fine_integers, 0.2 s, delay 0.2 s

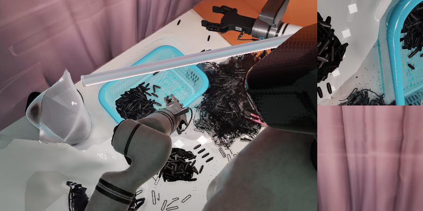R 424 -317 147, 93 26 -26, 27 -96 -2, 62. L 269 -48 114, 24 -57 -78, 90 -18 40, 4. Camera 68 206 789, 33 -28 -90, -66 -76 0
42384,-31655,14666,-23443,-3033,-17908,6200,26890,-4757,11380,20072,14632,-1992,432

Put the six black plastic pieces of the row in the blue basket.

42384,-31655,14666,-23443,-3033,-17908,6200,32937,-5202,10179,19732,13762,-784,0
